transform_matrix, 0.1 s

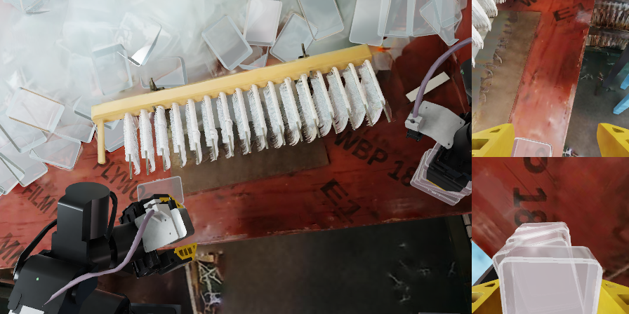R 283 -250 90, 7 13 -99, 86 -52 -1, 58. L 152 180 136, 37 -66 -66, -91 -40 -11, 57. Camera -4 -4 933, 32 12 -94, 4 -99 -12
right matrix: 0.514 0.855 0.069 0.283 0.844 -0.518 0.135 -0.250 0.151 -0.011 -0.988 0.090; gripper: 0.058
left matrix: 0.191 -0.911 0.367 0.152 -0.640 -0.398 -0.657 0.180 0.745 -0.109 -0.659 0.136; gripper: 0.057

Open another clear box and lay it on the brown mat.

right matrix: 0.515 0.854 0.075 0.282 0.843 -0.520 0.137 -0.238 0.155 -0.007 -0.988 0.122; gripper: 0.045
left matrix: 0.385 -0.856 0.346 0.143 -0.420 -0.496 -0.760 0.161 0.822 0.147 -0.551 0.153; gripper: 0.068
